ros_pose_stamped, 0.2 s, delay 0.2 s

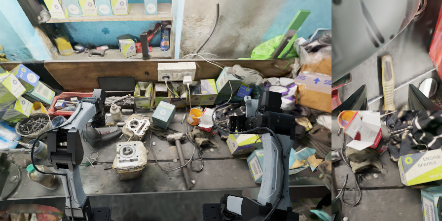R 276 -352 306, 49 1 -87, -1 -100 -1, 98. L 447 313 66, 20 24 -95, 95 17 24, 41. Camera -98 -24 965, 57 -3 -82, -3 -100 1
right_pose: {position: {x: 0.2762, y: -0.3523, z: 0.3058}, orientation: {x: -0.968, y: 0.006, z: -0.251, w: 0.006}}
right_gripper: {position: 0.0982}
left_pose: {position: {x: 0.4472, y: 0.3126, z: 0.0664}, orientation: {x: 0.624, y: 0.766, z: 0.156, w: 0.003}}
left_gripper: {position: 0.0413}

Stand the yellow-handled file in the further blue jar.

right_pose: {position: {x: 0.2763, y: -0.3522, z: 0.3060}, orientation: {x: -0.968, y: 0.006, z: -0.252, w: 0.006}}
left_pose: {position: {x: 0.4471, y: 0.3073, z: 0.0726}, orientation: {x: 0.618, y: 0.771, z: 0.154, w: 0.015}}
left_gripper: {position: 0.0424}
